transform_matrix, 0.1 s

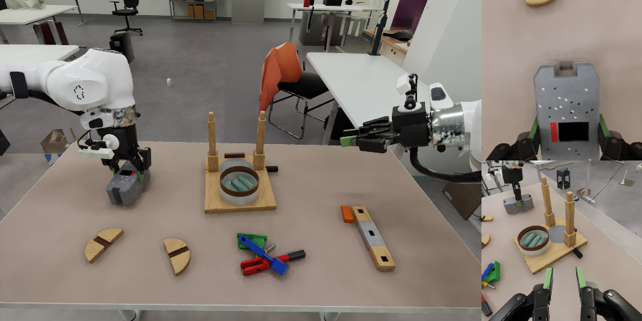R 467 -277 222, 43 79 -44, 88 -48 0, 29. L 505 306 48, -17 2 -98, 14 99 0, 69. Camera -78 -1 563, 79 -2 -61, -1 -100 3
right matrix: 0.210 0.879 0.427 0.467 0.382 -0.476 0.792 -0.277 0.900 -0.003 -0.435 0.222; gripper: 0.029
left matrix: -0.974 0.142 -0.175 0.505 0.140 0.990 0.023 0.306 0.176 -0.003 -0.984 0.048; gripper: 0.069

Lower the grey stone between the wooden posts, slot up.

right matrix: 0.209 0.880 0.426 0.467 0.381 -0.475 0.793 -0.277 0.901 -0.004 -0.435 0.222
left matrix: -0.975 0.143 -0.171 0.508 0.141 0.990 0.025 0.307 0.173 0.001 -0.985 0.081; gripper: 0.030
